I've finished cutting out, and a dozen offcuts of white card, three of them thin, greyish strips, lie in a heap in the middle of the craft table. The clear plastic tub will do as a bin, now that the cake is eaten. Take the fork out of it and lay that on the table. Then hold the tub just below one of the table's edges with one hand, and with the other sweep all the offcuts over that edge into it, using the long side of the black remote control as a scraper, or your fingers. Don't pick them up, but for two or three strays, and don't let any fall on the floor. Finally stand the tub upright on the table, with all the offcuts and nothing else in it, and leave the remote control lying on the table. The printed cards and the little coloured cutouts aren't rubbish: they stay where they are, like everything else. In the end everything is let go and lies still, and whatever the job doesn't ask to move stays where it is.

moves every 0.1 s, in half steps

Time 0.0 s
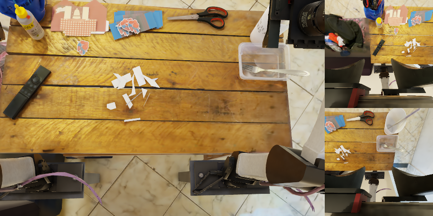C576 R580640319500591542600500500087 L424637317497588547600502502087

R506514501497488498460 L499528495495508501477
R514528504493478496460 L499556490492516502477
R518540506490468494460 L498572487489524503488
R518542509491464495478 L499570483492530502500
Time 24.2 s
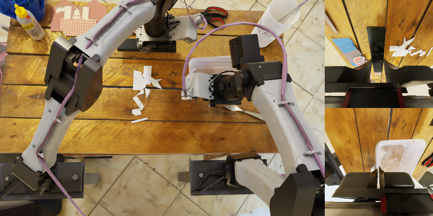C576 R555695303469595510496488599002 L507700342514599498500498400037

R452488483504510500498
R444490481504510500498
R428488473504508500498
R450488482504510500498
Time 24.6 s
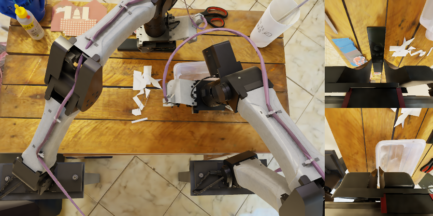C576 R546695300470595510494488599002 L507700342514599498500498400037

R451488480504512500498
R444490476506510501498
R429488467505508503498
R455488478505510503498
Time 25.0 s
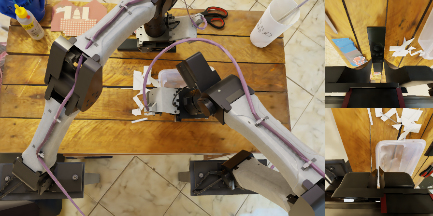C576 R535696294470595509494489599002 L507700342514599498500498400037

R456488476505512503498
R447488471506510501498
R434488458505508503498
R454488475505512503498
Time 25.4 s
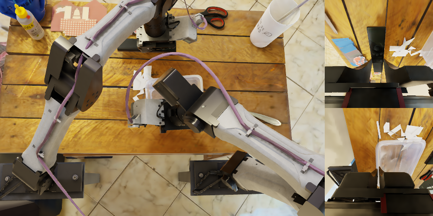C576 R526695287470595509493488599002 L507700342514599498500498400037

R455490473505514503498
R449488465505512503498
R437488453505508503498
R453484474506510506498
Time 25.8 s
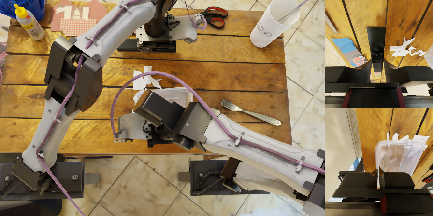C576 R519697278472596508493489599002 L507700342514599498500498400037

R451480473508512507498
R444474465508512510498
R433474448507508509498
R447474468507510511498
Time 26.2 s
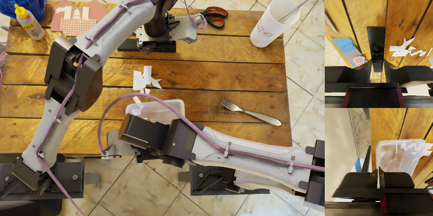C576 R514697270473596509493489599002 L507700342514599498500498400037

R453474465507512511498
R456476453507512511498
R447476436506508510498
R457476458506510510498
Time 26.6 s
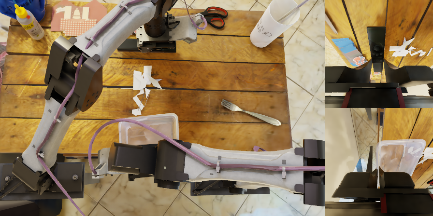C576 R510698259474596510493488599002 L507700342514599498500498400037

R464476455506512510498
R470476445506512510498
R471478427504508512498
R475478452504510512498
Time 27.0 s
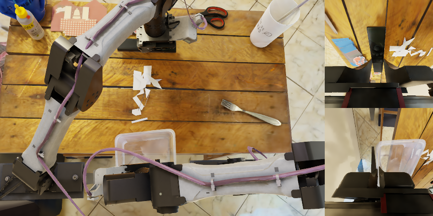C576 R508698249473596510493487599002 L507700342514599498500498400037

R478478452504512512498
R476476442504512512498
R477478421503508511498
R476478446503510511498
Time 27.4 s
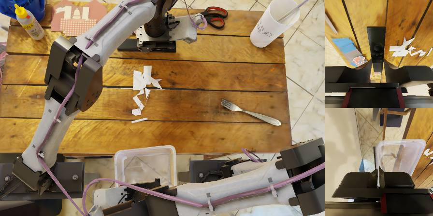C576 R508698238474596512493486599002 L507700342514599498500498400037

R476504462503510511498
R477530472503510511498
R480538474503506511498
R496556491504506505498
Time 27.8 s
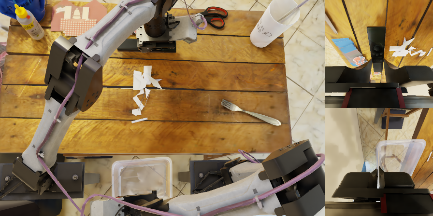C576 R506704232471595511496487599002 L507700342514599498500498400037

R497566501504506505498
R499564506505504503498
R502568508506502501498
R496570507505502503498
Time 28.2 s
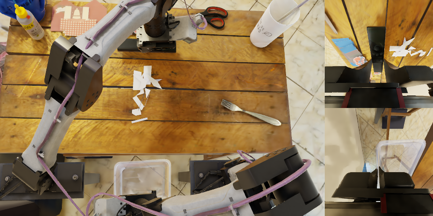C576 R505716232470595512498487599002 L507700342514599498500498400037

R498564508
R502564508
R498560508
R496544507
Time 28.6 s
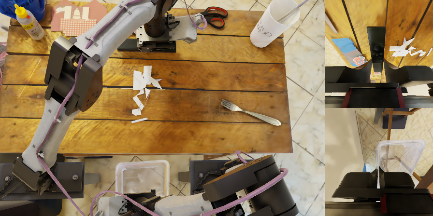C576 R506728232471595512498487599002 L507700342514599498500498400037

R497520524
R491500534504500505498
R489494538504500505498
R490492529504498505498
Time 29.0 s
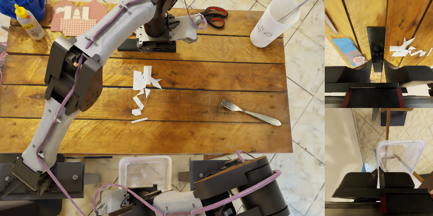C576 R508731236473595514500486599002 L507700342514599498500498400037

R485488521503496507498
R483486520500496507498
R482486522500496507498
R481484521499496509498
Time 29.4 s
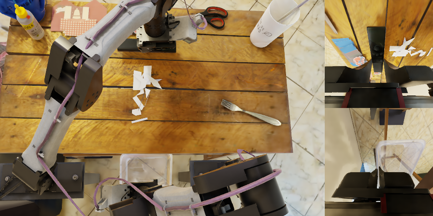C576 R508732240474595515499485599002 L507700342514599498500498400037

R480484518499496509498
R480482518499496509498
R480482514498496511498
R480480507498496511498
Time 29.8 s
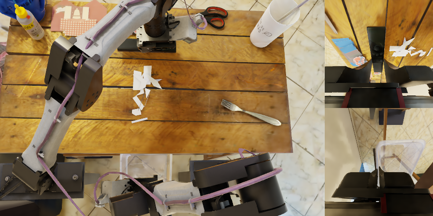C576 R508732242474595514499485599002 L507700342514599498500498400037

R480480502498496511498
R479482499499498509498
R481482500499498509498
R478482501501498510498
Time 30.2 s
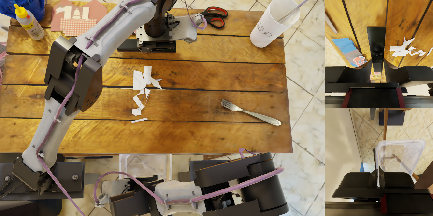C576 R508731242473595514498485599002 L507700342514599498500498400037

R481484500499498509498
R487490502501498505498
R492494502
R495498501
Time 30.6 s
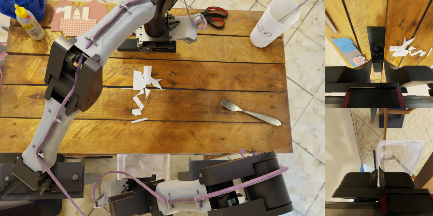C576 R506730242470595513498485599002 L507700342514599498500498400037

R495498501
R495498501
R495498501
R495498501
R495498501
R496498500
R496498500
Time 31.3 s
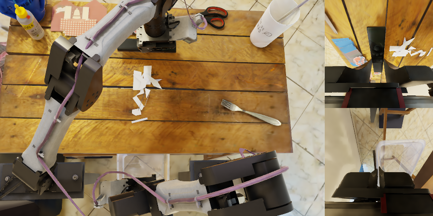C576 R506730243470594514498485599002 L507700342514599498500498400037

R496498500
R497498498
R497498498
hold
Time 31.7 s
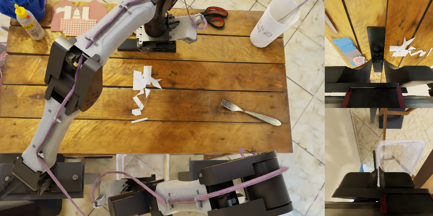C576 R506730243470594514498485599002 L507700342514599498500498400037

hold
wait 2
L498516496
L497530493
L491542483
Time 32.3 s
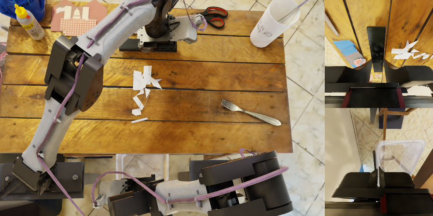C576 R505730243470594514498485599002 L507704343515599499500499400037

L487540476
L490524478
L493508477
L495504476
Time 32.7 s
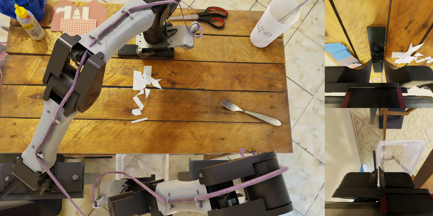C576 R505730243470594514498485599002 L506709342515599499500499400037

L495510474
L494510455
L494510436
L494510420492500505490
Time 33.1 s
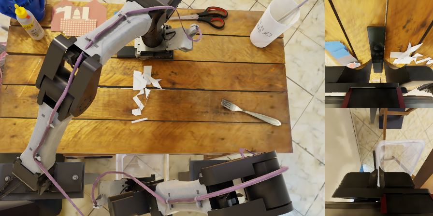C576 R505730243470594514498485599002 L506709340516599502501502400037

L498510410491500504490
L500510409491500504490
L499510408491500504490
L498510410492500502490
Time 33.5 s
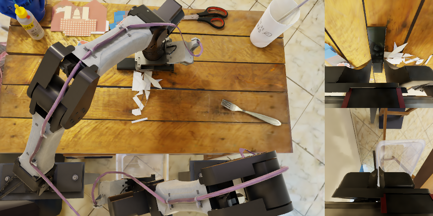C576 R505730243470594514498485599002 L506709330515599502501502400037

L498508410492500502490
L496508409492498502490
L496508409492498502490
L496508409492500502490
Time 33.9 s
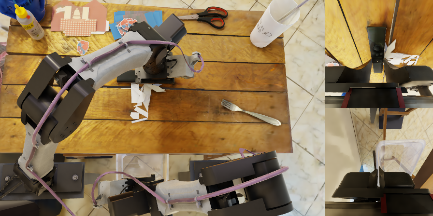C576 R505730243470594514498485599002 L506709320515599502501502400037

L496508409492500502490
L496508409492500502490
L495508411492498502490
L494508413492498502490
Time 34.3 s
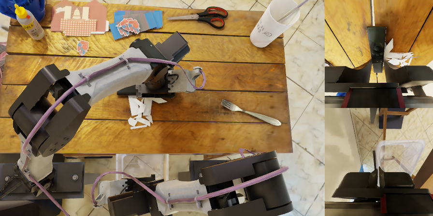C576 R505730243470594514498485599002 L507709310515599502500502400037

L492508412492498502490
L490508411492498502490
L490508411492498502490
L491508425492498502490
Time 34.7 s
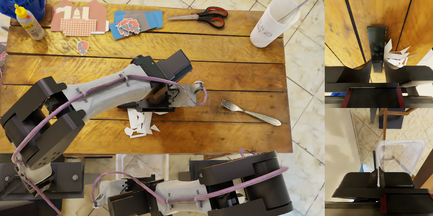C576 R505730243470594514498485599002 L507709300514599502500502400037

L489508440492498502490
L487486460493498500490
L485466470493500500490
L485446502494502499490
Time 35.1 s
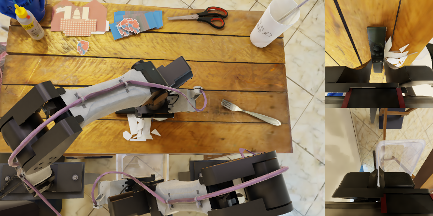C576 R505730243470594514498485599002 L506709297512599501502500400037

L493428540
L508430561502502489490
L508446556504504489490
L502470532500508496490
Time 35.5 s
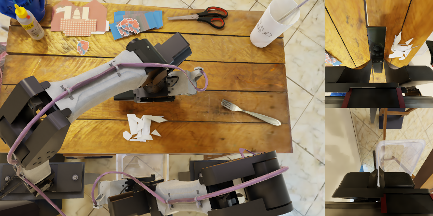C576 R505730243470594514498485599002 L505698305514599502504501400037

L498490511496508500490
L494500499496508500490
L489504491497506498490
L485504486497506498490
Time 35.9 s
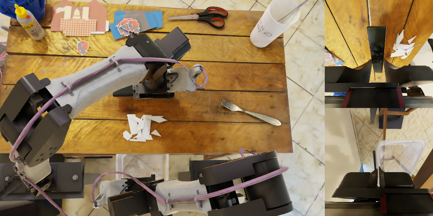C576 R505730243470594514498485599002 L505698307513599501502500400037

L482504483496504500490
L481502482
L482500483
L479498481
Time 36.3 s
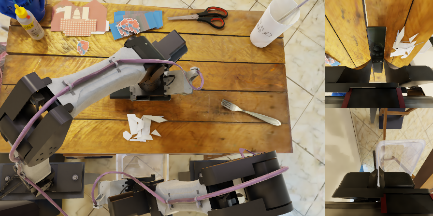C576 R505730243470594514498485599002 L502701306511599499502499400037

L482492483499504495490
L488488486501504494490
L493486489501504494490
L494488487500504496490
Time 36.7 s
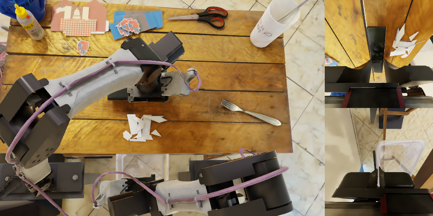C576 R505730243470594514498485599002 L501701305512599499502499400037

L496488488500504496490
L496488488500504496490
L496488488500504496490
L496488491
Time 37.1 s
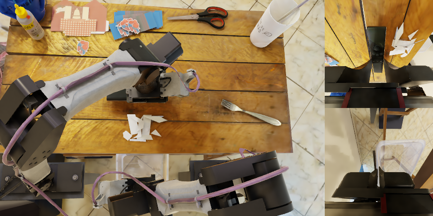C576 R505730243470594514498485599002 L501700304513599499502499400037

L500492493
L500498496
L499502497
hold
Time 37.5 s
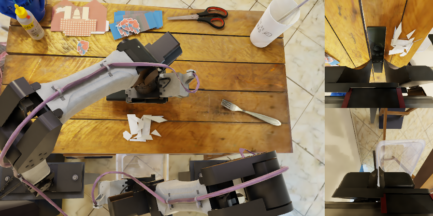C576 R505730243470594514498485599002 L501699304514599499501499400037

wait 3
R496500500 L508516495
R489500498 L514532492
R489500498 L518546490498498499490
R496504500 L520554486
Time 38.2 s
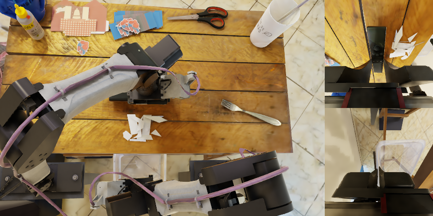C576 R504729242468594514498485599002 L502702304516599501500501400037

R503508502 L513552482493498503490
R506508501 L505548480494498506490
R506508501 L499542478494496506490
R506508501 L500538481494496506490
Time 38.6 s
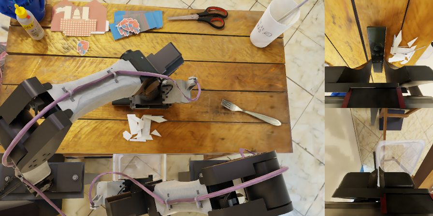C576 R503728242468594514498485599002 L504707302517598501500501400037

R506508501 L498532468494496506490
R506508501 L501526456494496506490
R506506501 L501520444496498507490
R503504502 L503510444
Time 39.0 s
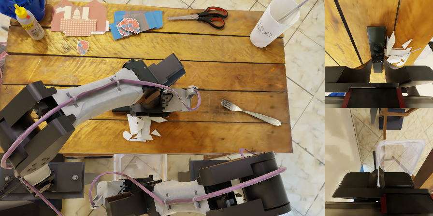C576 R504729242469594514498485599002 L504709297516599500498500400037

L501510440496494502490
L500508442496494502490
L498508441496492502490
L499508439496494502490
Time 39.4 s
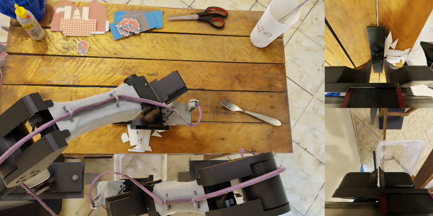C576 R504729242469594514498485599002 L504709288516599499498500400037

L499508439498494503490
L500508442498492503490
L499508443499492502490
L498508445499492502490
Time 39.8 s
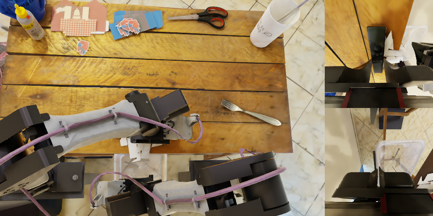C576 R504729242469594514498485599002 L504709279516599500498500400037

L498508445498492503490
L498508445498492503490
L498508445498492503490
L496508444498492503490
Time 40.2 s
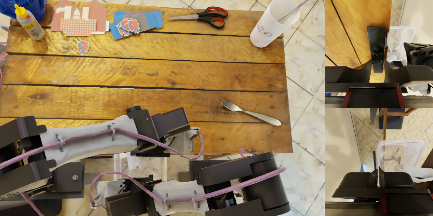C576 R504729242469594514498485599002 L505709271516599499498500400037

L496508456500492504490
L496508467500492504490
L494490483501492503490
L491474492501494503490
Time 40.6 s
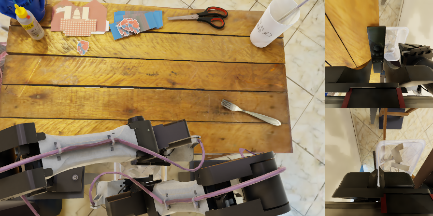C576 R504729242470594514498485599002 L504709266515599499499499400037

L482460499
L484454504
L489456507502496497490
L493462508
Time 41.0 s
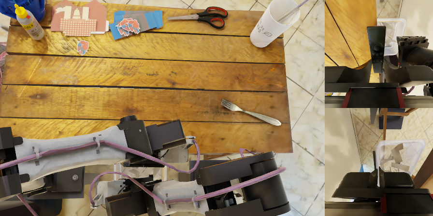C576 R504729242470594514498485599002 L500703265514599499499499400037

L499474509
L501476510
L499478509
L499476509
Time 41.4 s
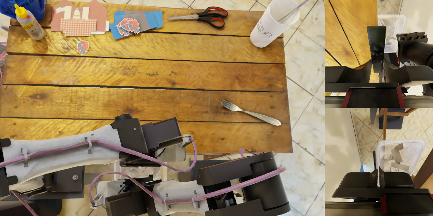C576 R504729242470594514498485599002 L498701265514599499500499400037

L499476509
L499478509
L499478509
L502482508
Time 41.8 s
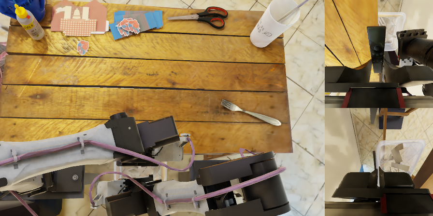C576 R504729242470594514498485599002 L496699265514599499500499400037

L507486509
L509490508
L508490507
L508490507
L508490507
L510490506
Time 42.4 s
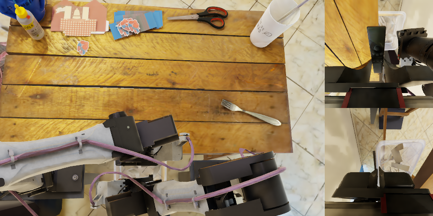C576 R504729242469594514498485599002 L496698265514599499500499400037

L509492505
L505496503
hold
hold
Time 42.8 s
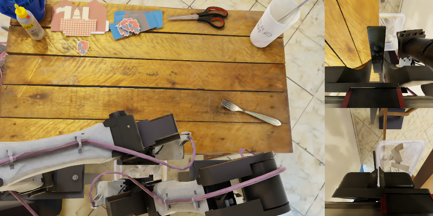C576 R504729242470594514498485599002 L497697266515599499500499400037

hold
R500500477 L484504511502494501490
R501500456 L466504522502490501490
R499498439 L443508533502484501490
R492494432 L422512537501480503490
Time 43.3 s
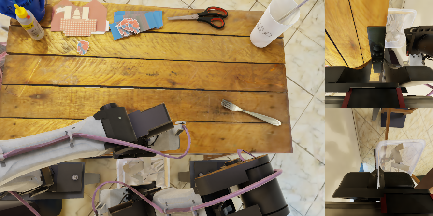C576 R507731236472595513494485599002 L493696271517599501509500400037

R479464453500508507498 L410518537500480504490
R478438475499510509498 L410520535497480505490
R474438489500510512498 L433518518497490505490
R462418486499506518498 L443518513497492505490
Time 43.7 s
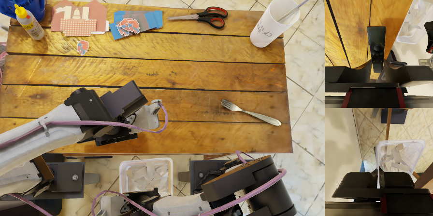C576 R509727234476596514496484599002 L482696278516599504521501402037

R462404486499504518498 L443518513495492504490
R466390487497502517498 L434518517495488504490
R462384486498502520498 L434518517496490502490
R463386487497502517498 L438520514496490502490
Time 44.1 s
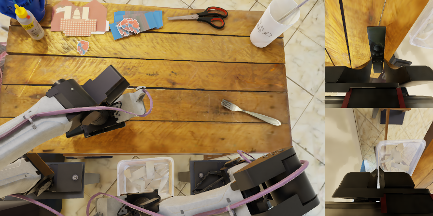C576 R508713233476596514496484599002 L473697284515599506531501405037

R467386489498502515498 L439520513495490501490
R470414492498502515498 L455520501493496503490
R473432519497502517498 L454518503495496501490
R483442548499504513498 L449518507495494501490
